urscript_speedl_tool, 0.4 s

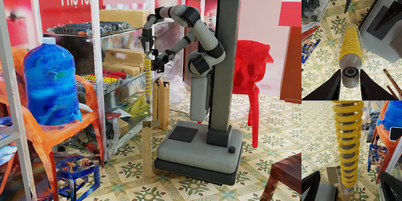R 3 455 1785, -34 26 -90, -93 0 35, 84. L -20 322 1724, 1 100 -2, 99 -1 14, 26. Camera 1071, 0 34 94, 100 0 0

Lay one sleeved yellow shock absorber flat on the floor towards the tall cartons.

speedl(in_tool([0.001, -0.004, 0.092, -0.01, 0.00, 0.01]), a=5) # right
rq_move(42) # right
speedl(in_tool([-0.001, -0.002, 0.000, 0.00, 0.00, 0.00]), a=5) # left
rq_move(255) # left
